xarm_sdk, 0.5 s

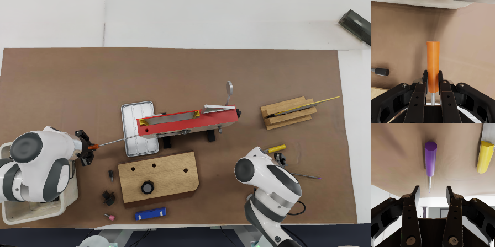R 361 -411 70, -9 -71 -69, 99 -13 0, 47. L 461 370 86, 1 1 -100, 96 27 1, 18. Camera 451 16 885, 13 -3 -99, -1 -100 3
right.set_servo_cartesian([361.1, -411.1, 70.0, -179.9, 46.1, 82.5])
right.set_gripper_position(457)
left.set_servo_cartesian([461.4, 370.2, 86.4, 179.2, -0.3, 105.5])
left.set_gripper_position(177)

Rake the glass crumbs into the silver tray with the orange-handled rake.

right.set_servo_cartesian([361.0, -411.1, 69.9, -179.8, 46.0, 82.7])
right.set_gripper_position(459)
left.set_servo_cartesian([473.2, 364.0, 85.1, 179.7, -0.4, 102.4])
left.set_gripper_position(0)
